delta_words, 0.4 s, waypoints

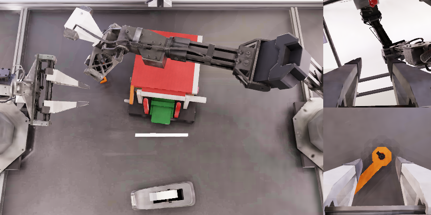R -165 731 370, -50 84 20, 39 2 92, 38. L -164 602 214, 97 25 0, 7 -25 96, 28. Camera 798, 1 96 30, 100 -1 0

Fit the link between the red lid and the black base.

R left 7 up 8 away 12 tipaway 2 tipleft 1 open 1 L right 1 up 2 away 2 tipaway 0 open 1
